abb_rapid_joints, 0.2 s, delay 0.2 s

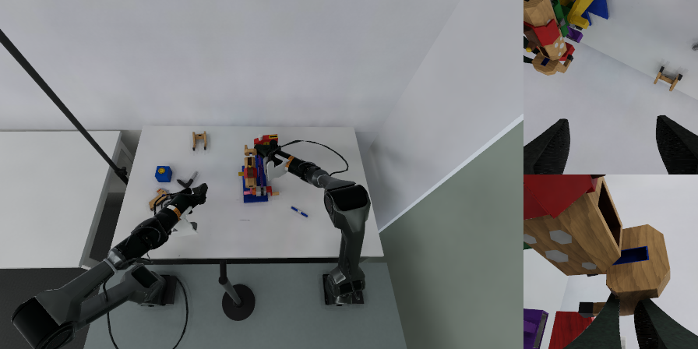R joints 14 119 -64 -54 -55 -55, 461 -35 162, 55 82 -14, 14 8 99, 15. L joints -38 52 -30 49 19 88, 263 163 216, 82 -30 -48, 2 86 -51, 65. Camera -120 -36 980, 50 -1 -87, 0 -100 1
T_ROB_R: MoveAbsJ [14.3,119.2,-64.3,-54.2,-55.0,-54.5], vmax, fine, tool0;
T_ROB_R: g_MoveTo 14.7;
T_ROB_L: MoveAbsJ [-37.7,52.2,-29.9,48.8,19.1,87.8], vmax, fine, tool0;
T_ROB_L: g_MoveTo 65.1;

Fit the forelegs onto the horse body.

T_ROB_R: MoveAbsJ [14.1,119.9,-64.3,-53.8,-61.0,-54.9], vmax, fine, tool0;
T_ROB_R: g_MoveTo 0.0;
T_ROB_L: g_MoveTo 65.4;
